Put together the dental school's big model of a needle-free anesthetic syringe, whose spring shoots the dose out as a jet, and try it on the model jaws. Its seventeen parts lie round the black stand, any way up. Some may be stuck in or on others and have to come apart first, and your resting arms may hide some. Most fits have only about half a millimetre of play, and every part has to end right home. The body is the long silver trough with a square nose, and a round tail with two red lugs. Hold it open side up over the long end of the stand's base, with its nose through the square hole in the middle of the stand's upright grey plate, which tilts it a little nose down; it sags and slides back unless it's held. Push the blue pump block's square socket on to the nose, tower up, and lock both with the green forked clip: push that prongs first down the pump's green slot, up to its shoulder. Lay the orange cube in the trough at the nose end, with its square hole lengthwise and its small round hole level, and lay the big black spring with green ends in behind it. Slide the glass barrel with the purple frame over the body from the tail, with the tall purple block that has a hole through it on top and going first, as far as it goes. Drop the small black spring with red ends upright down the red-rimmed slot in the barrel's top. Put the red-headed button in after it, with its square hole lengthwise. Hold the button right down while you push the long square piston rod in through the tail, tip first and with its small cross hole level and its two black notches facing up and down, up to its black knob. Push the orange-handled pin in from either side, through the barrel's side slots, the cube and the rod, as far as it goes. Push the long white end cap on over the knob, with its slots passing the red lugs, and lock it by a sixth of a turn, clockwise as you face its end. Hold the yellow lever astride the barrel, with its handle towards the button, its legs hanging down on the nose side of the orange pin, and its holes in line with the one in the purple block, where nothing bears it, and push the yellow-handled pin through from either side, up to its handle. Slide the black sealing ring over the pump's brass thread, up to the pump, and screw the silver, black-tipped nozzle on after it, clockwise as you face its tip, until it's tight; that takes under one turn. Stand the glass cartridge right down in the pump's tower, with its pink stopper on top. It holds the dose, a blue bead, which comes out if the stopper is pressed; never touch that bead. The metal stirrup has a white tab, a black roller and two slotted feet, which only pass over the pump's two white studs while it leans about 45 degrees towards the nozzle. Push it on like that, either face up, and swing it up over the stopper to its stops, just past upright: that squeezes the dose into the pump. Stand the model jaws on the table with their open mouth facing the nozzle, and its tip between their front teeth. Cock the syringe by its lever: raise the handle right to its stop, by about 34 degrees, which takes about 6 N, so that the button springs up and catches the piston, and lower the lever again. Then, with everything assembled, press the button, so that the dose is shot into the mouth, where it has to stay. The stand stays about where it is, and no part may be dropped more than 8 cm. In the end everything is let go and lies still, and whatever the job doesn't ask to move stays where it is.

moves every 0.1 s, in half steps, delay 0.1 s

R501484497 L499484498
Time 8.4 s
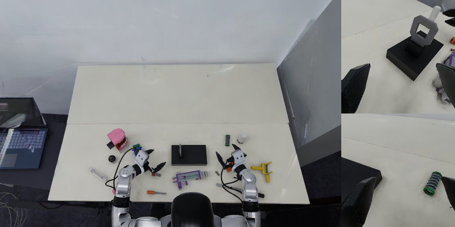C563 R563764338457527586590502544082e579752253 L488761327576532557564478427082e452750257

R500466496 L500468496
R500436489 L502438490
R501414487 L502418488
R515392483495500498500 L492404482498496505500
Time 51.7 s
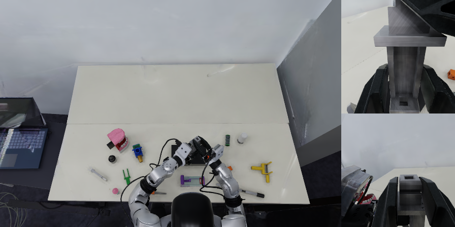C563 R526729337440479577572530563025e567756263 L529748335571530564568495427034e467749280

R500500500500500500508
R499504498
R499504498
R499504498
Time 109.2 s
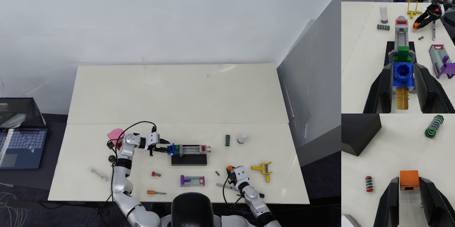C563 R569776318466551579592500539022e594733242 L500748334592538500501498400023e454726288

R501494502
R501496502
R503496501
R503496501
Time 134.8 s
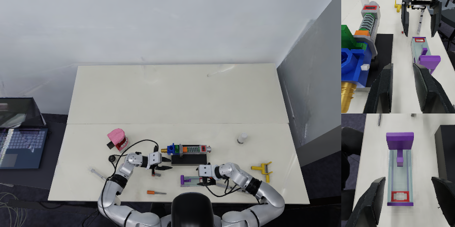C563 R529768305430571499498500600057e593726274 L502757316593538500501497400023e444729274

R489520485
R489518485499500503500
R489518485
R492514486
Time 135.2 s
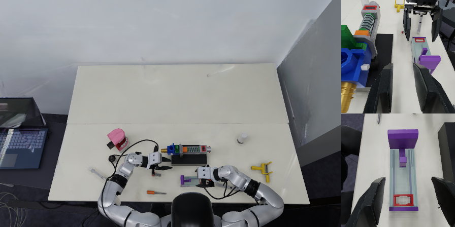C563 R528771304430571500499499600057e592727274 L502757316593538500501497400023e444729274

R493510488
R493506490
R493504490
R495504489
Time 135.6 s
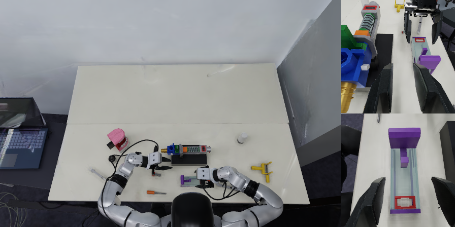C563 R528772304429571500499499600057e592728274 L502757316593538500501497400023e444729274

R496504491
R496502491
R497500493
R498500496
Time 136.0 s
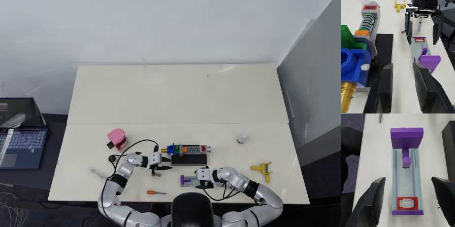C563 R527772303429571499498499600057e592728273 L502757316593538500501497400023e444729274

hold
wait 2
R492514501
R483526501
R486526504
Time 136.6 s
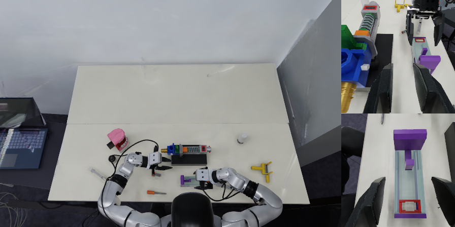C563 R525774302428570498497500600057e591729274 L502757316593538500501497400023e444729274

R489524505
R491520504
R488518503
R495512504
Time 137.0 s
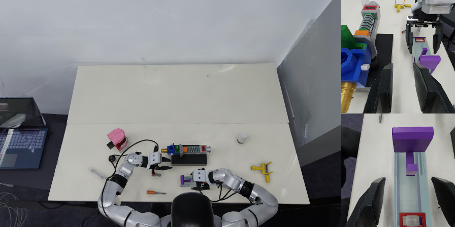C563 R523778302429570498498500600057e589733275 L502757316593538500501497400023e444729274

R495512504
R493512503
R490512502
R493514503
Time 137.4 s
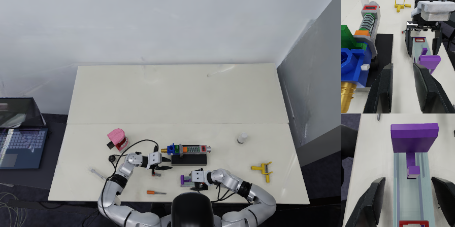C563 R522780302429570498498500600057e588734275 L502757316593538500501497400023e444729274

R495508504
R497504503
hold
hold
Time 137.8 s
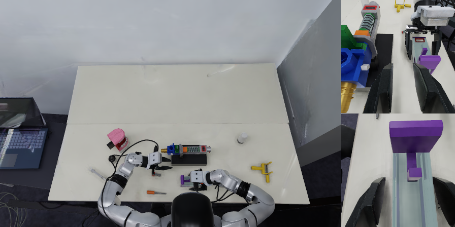C563 R521781302429570498498500600057e588735275 L502757316593538500501497400023e444729274

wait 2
R499500503503500501460
R501500502503502501460
R501498502503500501460
R500500500500500500460
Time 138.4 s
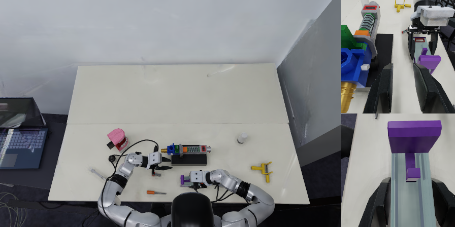C563 R521781303429570499498499600040e588735275 L502757316593538500501497400023e444729274

R500500500500500500460
R500500500500500500460
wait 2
R500488500
R499478498
R498468496
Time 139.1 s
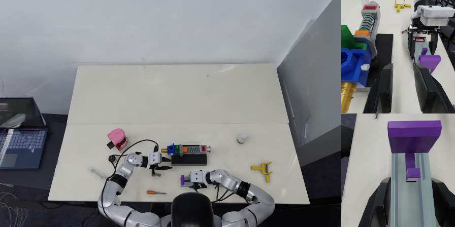C563 R522780303430571500498499600040e588734276 L502757316593538500501497400023e444729274

R495464498497500503490
R495474498
R496484500
R497492499
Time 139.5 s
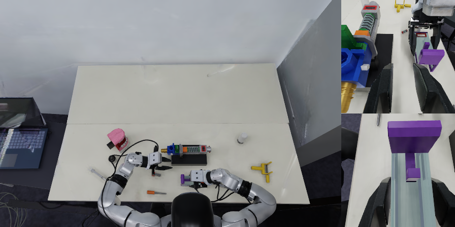C563 R521776303429571500499499600040e588733276 L502757316593538500501497400023e444729274

R498494501
R498494501
R498494501
R497496499
hold
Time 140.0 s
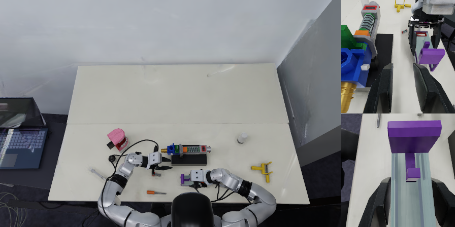C563 R521776303429570500499499600040e589733276 L502757316593538500501497400023e444729274

hold
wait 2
R513488505 L503488488
R526478511498500501490 L505474476
R548464521492500508490 L510458463
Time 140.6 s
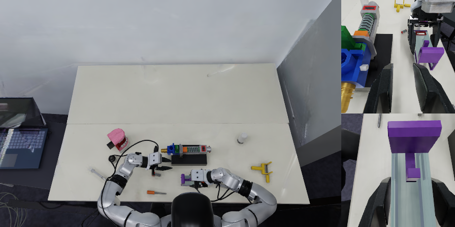C563 R524774303430571499499500600040e590731275 L502756314592539500501497400023e443727272

R560458529487500514490 L513452460
R588454543483502516490 L513458464
R605452549484500518490 L512468471
R622454557491502510490 L506482484
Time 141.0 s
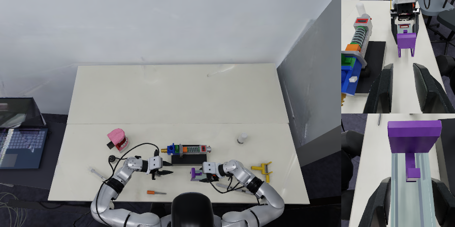C563 R537767309424565492498510599040e593725274 L504749308592538500501498400023e440722269

R630456560499502503490 L502492495
R627460568508504488490
R622468572517504478490
R583480578517506473490
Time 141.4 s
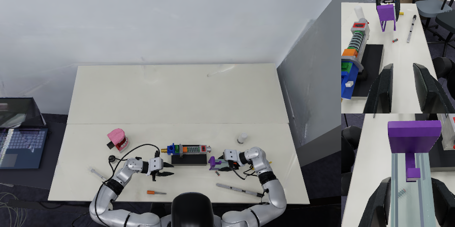C563 R557759321426567494498506600040e592722277 L504748308593538499501497400023e440721268

R548488582515506474490
R509498568507506480490
R491508550501504487490
R486512523498504490490
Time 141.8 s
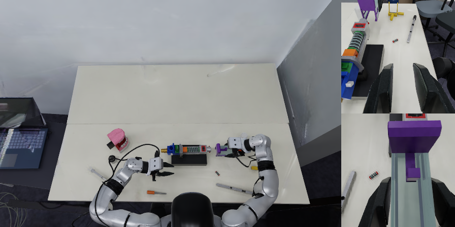C563 R559757334433574500498498600040e587720285 L504748308593538500501497400023e440721268

R485510511498504494490e496486506
R492506501498504496490e504486498
R496502502
hold
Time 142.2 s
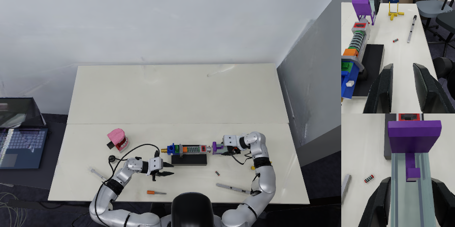C563 R557758334435576499498499600040e585719287 L504748308593538500501497400023e440721268

R503502503
R503500503
R503500503
R503500503
